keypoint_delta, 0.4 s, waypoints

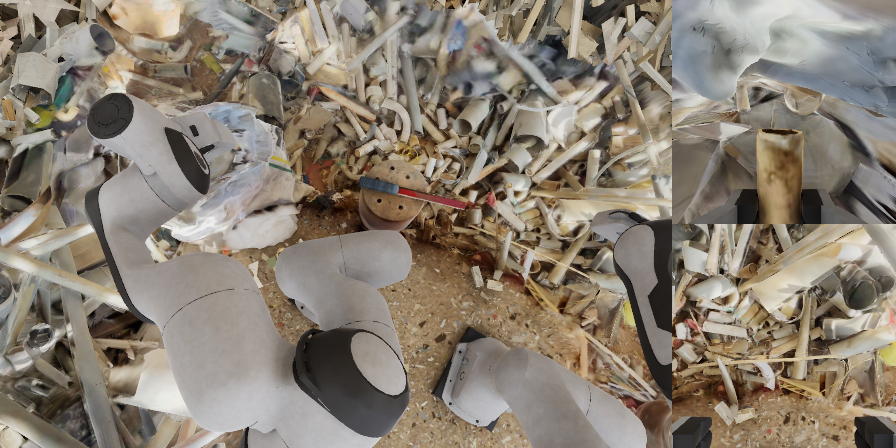R 575 721 76, 1 100 -1, 85 -1 -53, 78. L -291 729 255, 4 99 10, 89 -8 45, 22. Camera 1037, 0 98 18, 100 0 0

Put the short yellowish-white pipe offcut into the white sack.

L500516502494501497505500503
